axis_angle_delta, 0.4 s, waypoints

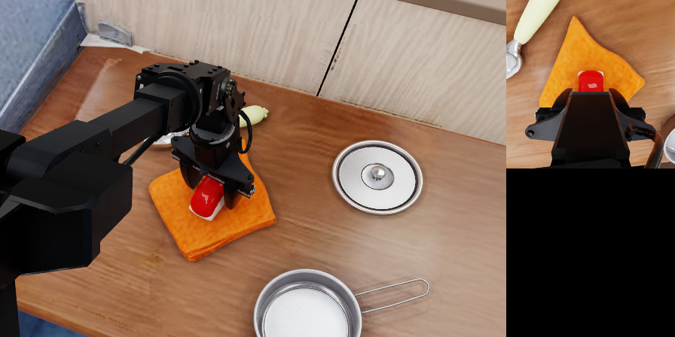R 358 15 30, 0 0 -100, -19 -98 0, 44. Camera 10 -167 614, 54 21 -81, 36 -93 0

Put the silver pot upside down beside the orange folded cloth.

position: -0.4 -3.1 4.1; rotation: 0.35 0.50 -0.79 7.0; gripper: 4.7
